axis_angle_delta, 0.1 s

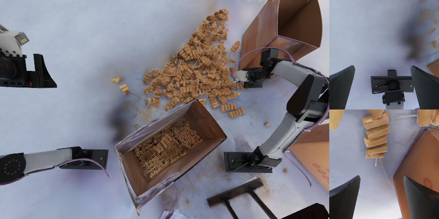R 464 -525 92, 21 -3 -98, 98 4 21, 67. L 267 451 412, 44 0 -90, -3 -100 -2, 87. Camera 53 6 830, 28 1 -96, 2 -100 -1

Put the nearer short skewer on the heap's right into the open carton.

right rotation: 0.90 -0.22 -0.36 0.1; gripper: 6.7
left position: 0.4 0.6 0.0; rotation: -0.65 -0.76 -0.10 1.5; gripper: 8.7
